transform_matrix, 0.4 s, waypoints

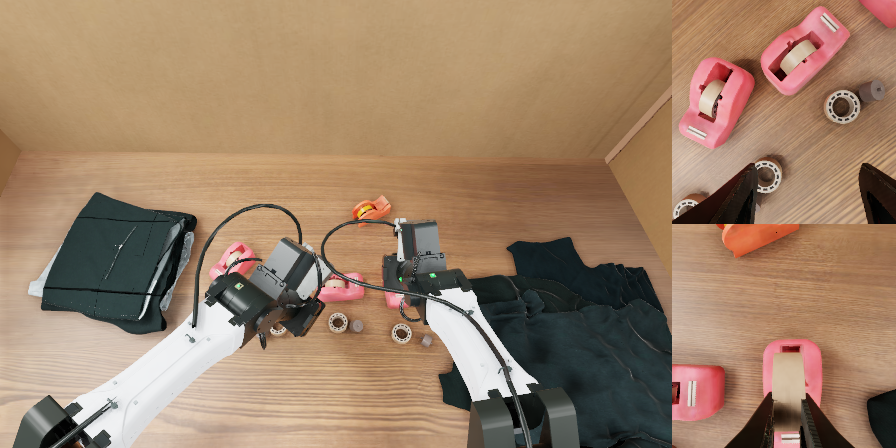R 414 -192 109, 54 6 -84, 6 -100 -3, 15. L 325 1 138, 31 -27 -91, -62 -78 2, 57. Camera 68 -48 889, 49 -1 -87, 0 -100 2
right matrix: 0.841 0.055 0.539 0.414 0.030 -0.998 0.056 -0.192 0.541 -0.031 -0.841 0.109; gripper: 0.015
left matrix: 0.717 -0.622 0.314 0.325 -0.560 -0.783 -0.270 0.001 0.414 0.018 -0.910 0.138; gripper: 0.057

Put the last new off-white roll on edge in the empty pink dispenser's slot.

right matrix: 0.847 0.035 0.530 0.415 0.026 -0.999 0.024 -0.197 0.530 -0.007 -0.848 0.104; gripper: 0.008
left matrix: 0.737 -0.598 0.316 0.325 -0.552 -0.801 -0.230 0.005 0.391 -0.005 -0.920 0.127; gripper: 0.058
